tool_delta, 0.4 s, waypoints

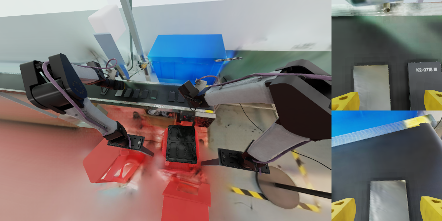R 159 484 397, 30 60 74, 91 4 -41, 56. L -389 476 514, 6 80 60, 99 3 -14, 56. Camera 546, -7 86 51, 100 8 0

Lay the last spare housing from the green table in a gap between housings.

R560576554518497484516 L481660461494498504517
